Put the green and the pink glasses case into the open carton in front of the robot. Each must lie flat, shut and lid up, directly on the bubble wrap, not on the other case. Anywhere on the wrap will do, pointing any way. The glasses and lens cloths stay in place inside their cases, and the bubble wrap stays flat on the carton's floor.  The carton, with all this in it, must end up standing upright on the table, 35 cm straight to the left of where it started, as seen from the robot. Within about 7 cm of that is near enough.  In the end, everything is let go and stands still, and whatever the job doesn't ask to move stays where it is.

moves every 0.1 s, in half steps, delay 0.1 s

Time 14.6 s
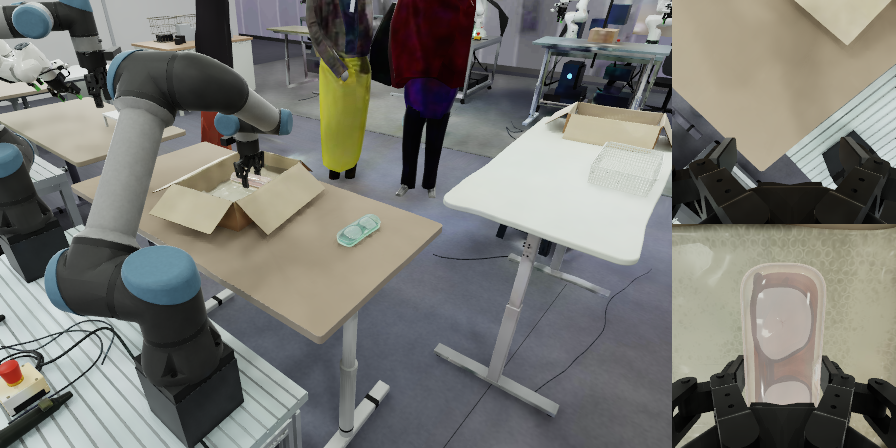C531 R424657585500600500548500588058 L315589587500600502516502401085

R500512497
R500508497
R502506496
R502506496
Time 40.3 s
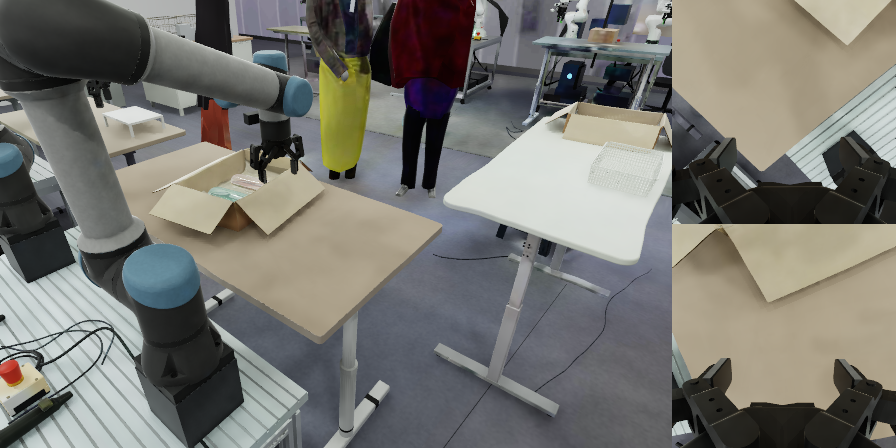C531 R461615501500600500579500561085 L315589587500600502516502401085

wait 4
L513502503500502500500
L546508509500510500500
L599518518500520500500
L661536525500534500500
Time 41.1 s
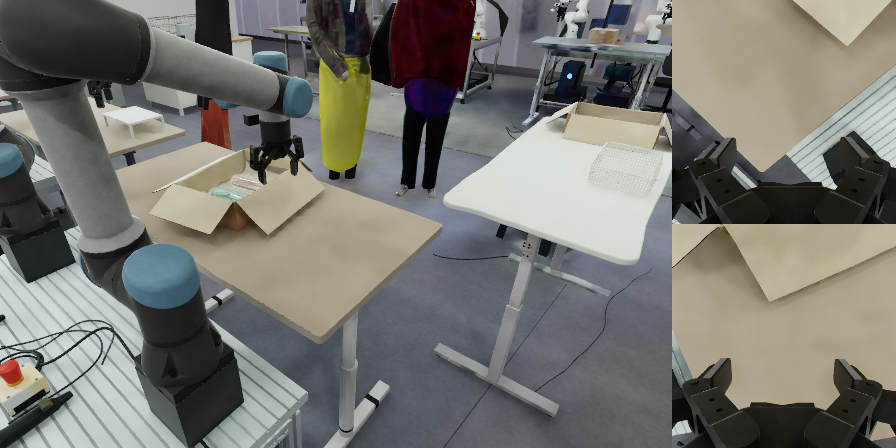C531 R461615501500600500579501561085 L318589588500600502514502401085

L722560527498546501500
L772590522497556500500
L725578514497546500500
L746604502497550500500
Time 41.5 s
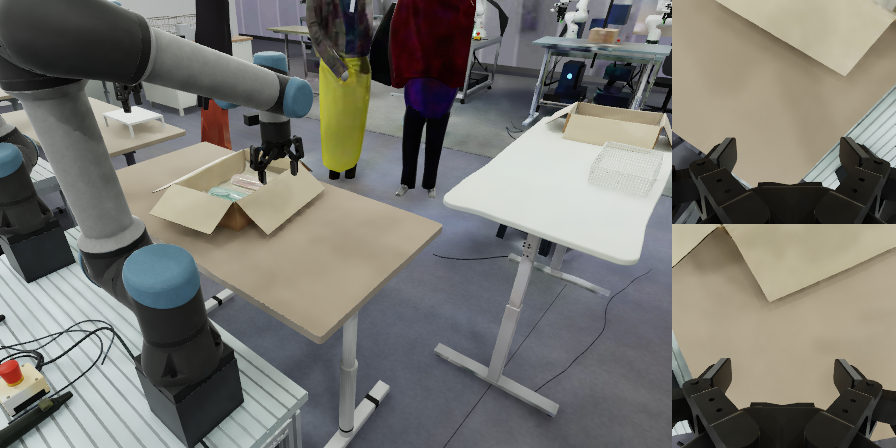C531 R461615501499600500579501561085 L344596591500600501495501400085

L759632487499554498500
L706612485499544498500
L719638473499548498500
L716654459500550500500
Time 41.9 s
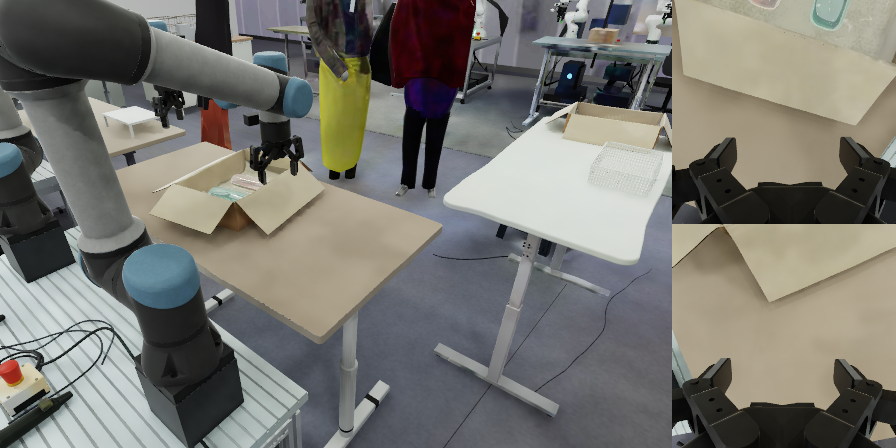C531 R461615501500600500579501561085 L371610591500600500476500403085

L669626464500538500500
L663634456500538500500
L640626457498534501500
L614608463500528500500
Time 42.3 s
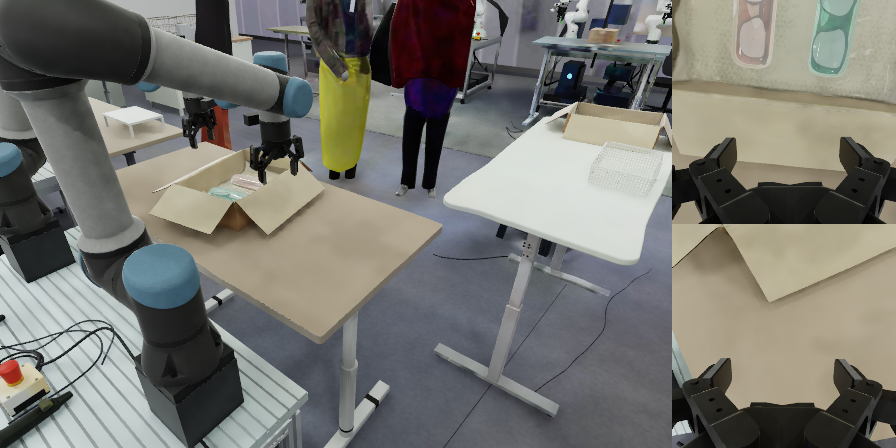C531 R461615501500600500579500561085 L392626586500600500459500409085

L580578472500520500500
L549550481499512498500
L527526489499508498500
L515514493
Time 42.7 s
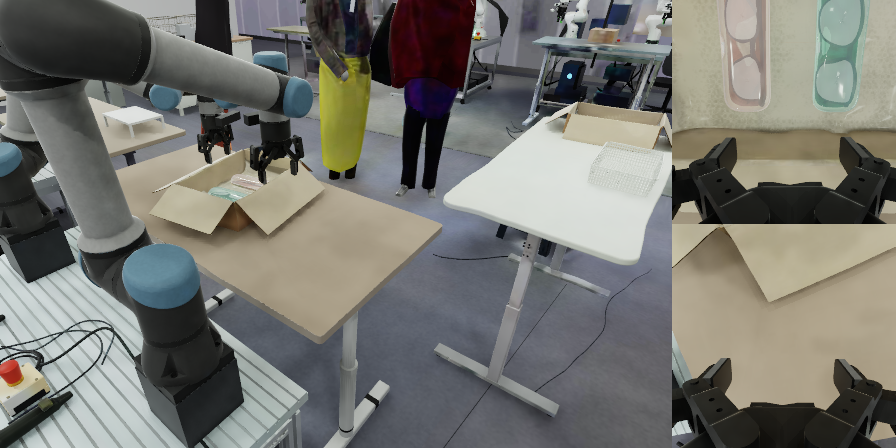C531 R461615501500600500579500561085 L401635583500600500452500412085

L509506495
L506504498
L504502499
hold
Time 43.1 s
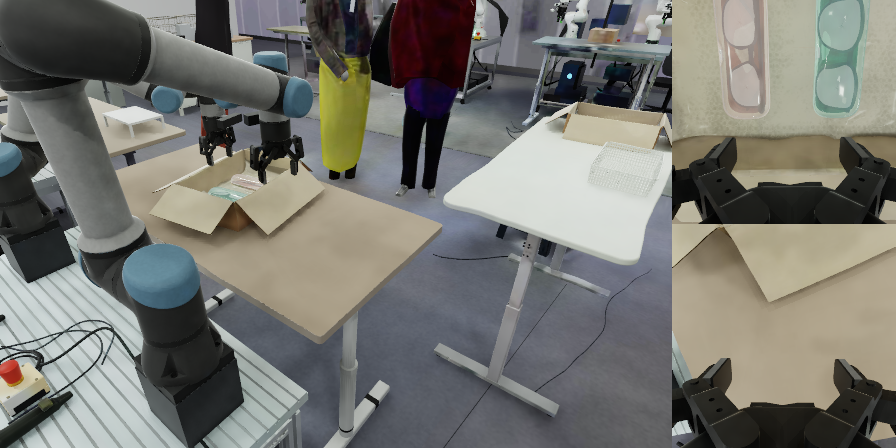C531 R461615501500600500579500561085 L402636582500600500451500413085

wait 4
L498510501
L498522501
L498534501
L497544500
